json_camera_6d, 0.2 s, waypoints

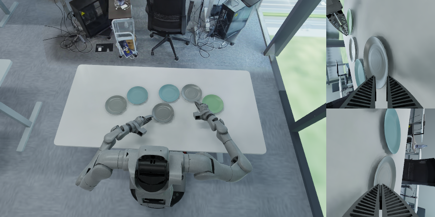R 273 -52 1557, -27 -50 82, -15 -82 -55, 2. L -97 74 1491, 59 -27 76, -41 71 57, 24. Camera 1416, 1 -46 -89
{"right": {"position": [0.273, -0.052, 1.557], "rotation": [-0.950, 0.273, -0.152, -0.150, -0.825, -0.545], "gripper": 0.002}, "left": {"position": [-0.097, 0.074, 1.491], "rotation": [0.694, 0.649, -0.312, -0.409, 0.712, 0.571], "gripper": 0.024}}

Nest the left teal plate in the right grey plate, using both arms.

{"right": {"position": [0.280, -0.051, 1.579], "rotation": [-0.950, 0.275, -0.150, -0.151, -0.820, -0.552], "gripper": 0.020}, "left": {"position": [-0.121, 0.057, 1.496], "rotation": [0.734, 0.611, -0.297, -0.381, 0.733, 0.563], "gripper": 0.026}}
